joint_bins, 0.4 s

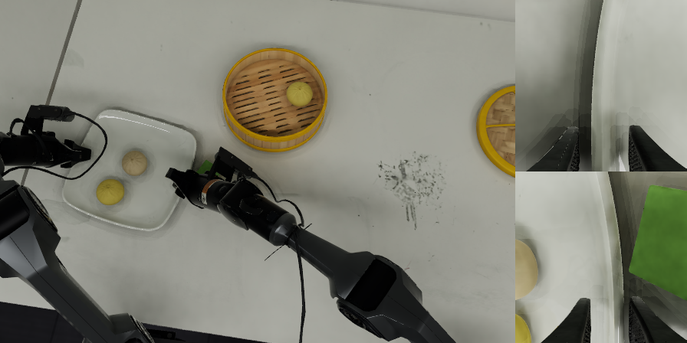R joints 58 150 -128 3 30 73, 327 274 26, 31 61 -73, -14 -73 -67, 20. L joints 45 126 -84 -41 64 73, 367 501 22, 37 -43 -82, -16 -90 40, 25. Camera 5 78 1024, 35 5 -94, 14 -99 0

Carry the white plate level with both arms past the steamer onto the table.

128 110 152 129 122 127 52 133 122 123 133 138 125 66
